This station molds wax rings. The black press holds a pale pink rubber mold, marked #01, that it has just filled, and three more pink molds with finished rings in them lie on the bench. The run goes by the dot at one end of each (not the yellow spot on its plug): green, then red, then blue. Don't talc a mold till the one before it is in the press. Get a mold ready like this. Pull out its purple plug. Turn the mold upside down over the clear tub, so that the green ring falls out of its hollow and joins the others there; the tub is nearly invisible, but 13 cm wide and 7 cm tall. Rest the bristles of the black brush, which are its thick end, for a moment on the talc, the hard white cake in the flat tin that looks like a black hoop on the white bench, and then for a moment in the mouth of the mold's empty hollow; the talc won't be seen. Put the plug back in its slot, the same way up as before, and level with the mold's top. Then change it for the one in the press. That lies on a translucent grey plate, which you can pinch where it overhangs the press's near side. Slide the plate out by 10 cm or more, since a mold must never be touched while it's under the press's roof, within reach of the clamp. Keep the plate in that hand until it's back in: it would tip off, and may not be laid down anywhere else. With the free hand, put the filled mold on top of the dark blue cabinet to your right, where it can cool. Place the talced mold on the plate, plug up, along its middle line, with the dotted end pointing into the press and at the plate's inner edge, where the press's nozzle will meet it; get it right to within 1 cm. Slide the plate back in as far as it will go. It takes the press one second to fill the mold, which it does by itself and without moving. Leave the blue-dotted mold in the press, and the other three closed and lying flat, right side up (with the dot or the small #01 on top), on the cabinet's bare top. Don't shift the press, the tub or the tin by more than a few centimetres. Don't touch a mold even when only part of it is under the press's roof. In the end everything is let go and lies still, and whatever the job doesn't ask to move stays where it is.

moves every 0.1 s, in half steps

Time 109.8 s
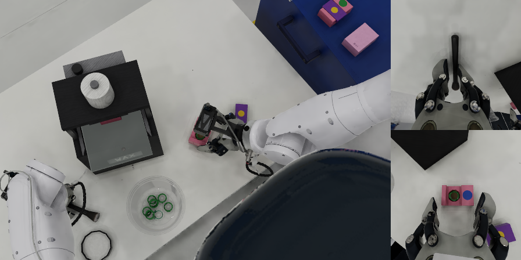C572 R507760333431567526536501593082e604660325 L421764285494600502541500591014e453678214

R501508498501500498467 L500500500500500500491
R498500499500500500479 L500500500501500498489
R500500500500500500483 L500500500501500498490
R501500498500500500483 L500500500500500500491
R501500498500500500484 L500500500500500500491
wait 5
R500476500
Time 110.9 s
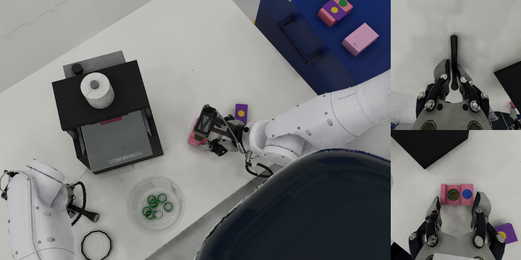C572 R507760332431567526536500593072e603660325 L421763285495600503541500591010e453678214

R498450499497500500490
R484422478478512506490
R476410456460522509490
R467424439447526512490
R466446436443530511490
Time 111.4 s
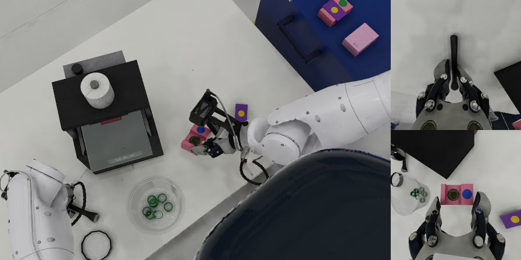C572 R503743322431571516551531580072e610655325 L421763285495600503541500591010e453678214

R467458429440532512490e514524488
R467460429440532512490e513530487
R467458429440532512490
R463456428440532512490
R452450415440532509490
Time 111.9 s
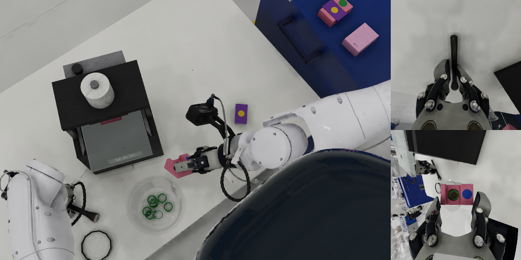C572 R495733302427569498565569531072e611662322 L421763285495600503541500591010e453678214

R443444407439532506490
R432436399441528505490
R427434398443526501490e447568477
R432438409441520507490e459566471
R439444419438518515490
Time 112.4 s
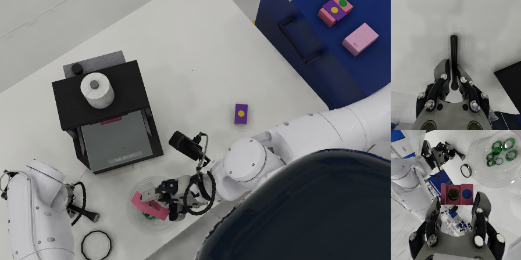C572 R479717278422559479563573474072e602674318 L421763285495600503541500591010e453678214

R462468455441512520490
R480482474443506527490
R496498499448504528490
R501500506451502530490
R503494510453502532490e521534463
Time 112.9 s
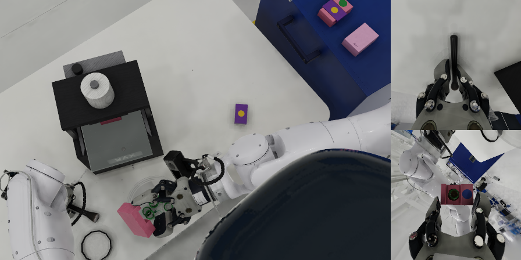C572 R475711272411521460543565437072e605682311 L421763285495600503541500591010e453678214

R502486507450502532490e509542459
R499474504449502533490
R498470503450502532490
R498474503455502528490
R498478503463502525490
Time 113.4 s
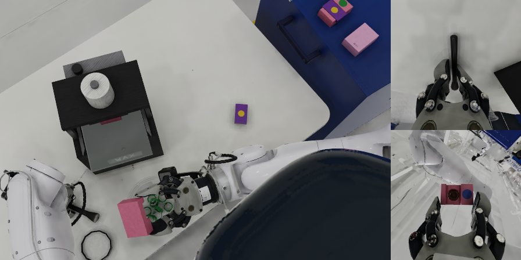C572 R475704273411476461527541413072e605691302 L421763285495600503541500591010e453678214

R498488503480502512490
R496498502
R498498503
hold
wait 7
R519508502518498494490 L500476500
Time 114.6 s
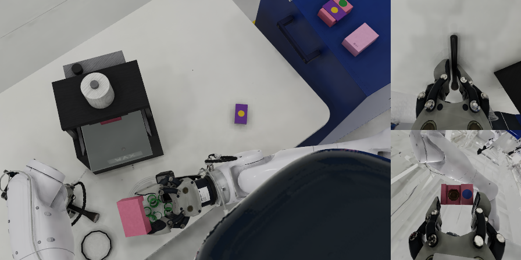C572 R476704273411473462526539411072e605691301 L421763285495600502541500591010e452678212

R536516503537496485490 L498452499502502501491
R554524509553494478490 L486424502516512518491
R563528506561492474490 L477408500527520531491
R569528508564492474490 L477426494535526540491
R571528507564490474490 L474446495540528546491
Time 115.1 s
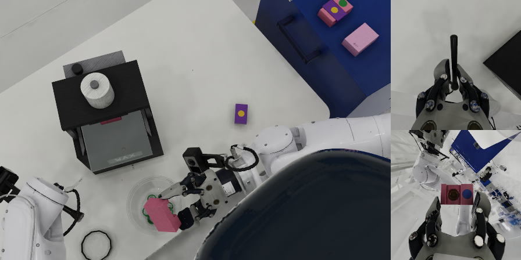C572 R488710275412509454540567437072e617678310 L416745286476595522552494585010e445680195

R567530512565490475490 L477460490541530545491
R562530515567492476490e545448507 L479460488540530544491
R558532520566490478490e536460503 L486464482540528544491e538530390
R554532522564490479490 L497468478540528544491e546524392
R548536532566490480490 L528484461542524540491
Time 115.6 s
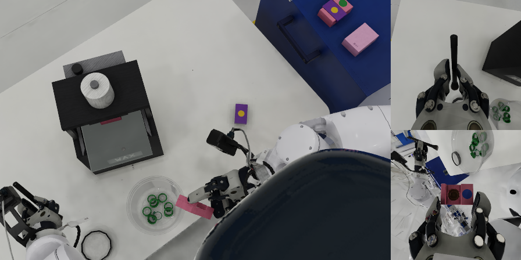C572 R505721281424558470562578494072e627665313 L410732284452556568578492562010e453687164

R545536533566486483490 L549492447544522542491
R540542539565484485490 L588514432539522535491
R538544542565484485490 L609524422537518531491
R532548550565484488490 L619532423535516527491
R527550549564482489490 L617536424533516523491
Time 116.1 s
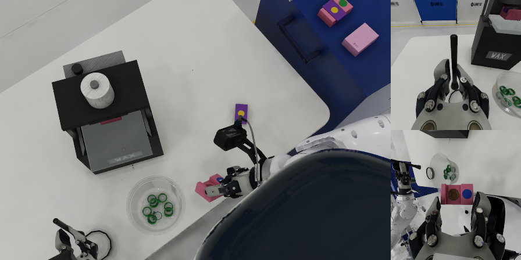C572 R515733293435576503568556548072e627663314 L433731268455507589589500545010e467688144

R527554554565482488490 L575556452519510512491
R525556555565480488490 L530574478e540528514
R525556555563480488490 L506552495
R525556555564482486490 L498532499
R521570542549486490490e483536489 L499516502
